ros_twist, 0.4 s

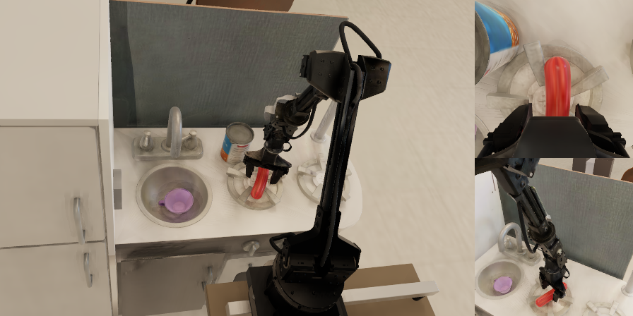R 298 -40 48, -1 0 -100, -35 -94 0, 48. Camera -196 252 768, 58 -26 -77, -17 -97 20

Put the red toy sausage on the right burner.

twist: {linear: {x: 0.000, y: 0.003, z: -0.018}, angular: {x: -0.01, y: 0.01, z: 0.02}}
gripper: {position: 0.016}
